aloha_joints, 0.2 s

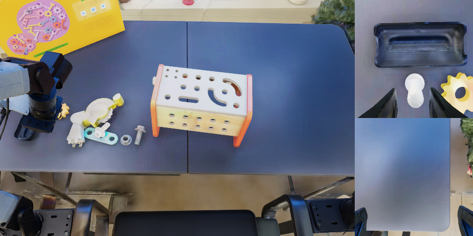R joints -13 76 98 -84 -6 -11, 270 -444 302, 47 -1 -88, 0 -100 1, 98. L joints -14 93 55 -54 -24 -95, 264 406 43, 6 40 -91, 99 -15 0, 37. Camera -71 52 670, 48 -3 -88, -4 -100 1
[-0.241, 1.629, 0.955, -0.936, -0.415, -1.666, 0.37, -0.224, 1.327, 1.706, -1.471, -0.099, -0.197, 1.00]

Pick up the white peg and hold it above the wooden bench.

[-0.227, 1.632, 0.951, -0.926, -0.414, -1.641, 0.36, -0.224, 1.327, 1.706, -1.471, -0.099, -0.197, 1.00]
